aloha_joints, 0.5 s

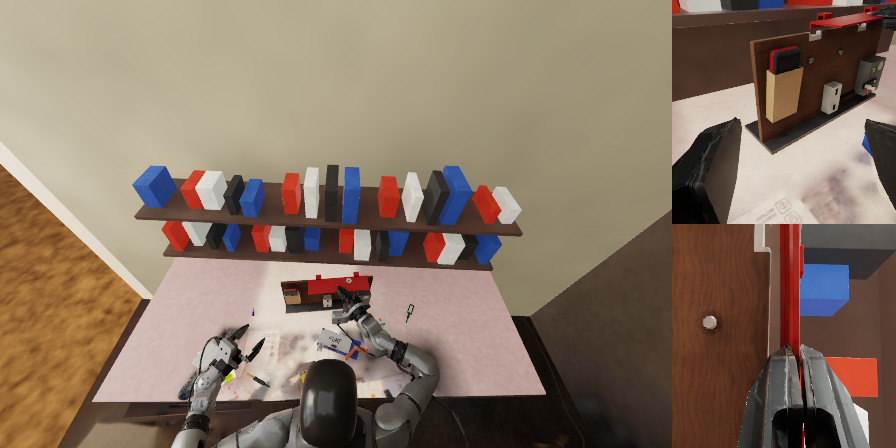R joints -69 -53 60 -17 -15 27 0, 399 -4 206, 80 61 -2, 0 3 100, 3. L joints 65 73 47 -19 -82 -23 -38, 235 264 180, 86 -52 -4, -52 -86 0, 69. Camera -69 12 1021, 70 1 -72, 4 -100 3
[1.131, 1.272, 0.814, -0.327, -1.439, -0.395, -0.658, 0.86, -1.202, -0.918, 1.040, -0.298, -0.255, 0.478, 0.003, 0.04]

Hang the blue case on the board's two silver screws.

[1.131, 1.272, 0.814, -0.327, -1.439, -0.395, -0.658, 0.87, -1.055, -1.206, 0.942, -0.190, -0.173, 0.040, -0.153, 0.00]
